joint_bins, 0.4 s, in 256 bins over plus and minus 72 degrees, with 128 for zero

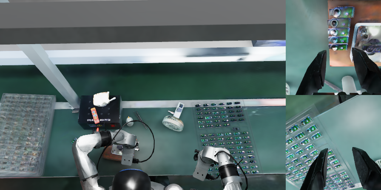R joints -85 -113 94 -13 -14 -58 55, 154 -280 109, -1 0 -100, 41 91 -1, 36. L joints -105 40 -106 -10 5 -23 -61, 224 34 48, 0 1 -100, 17 98 1, 37. Camera 37 -34 1119, 40 1 -92, -1 -100 -1

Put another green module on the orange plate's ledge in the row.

128 128 128 128 128 128 128 113 126 161 128 116 133 110 127 116
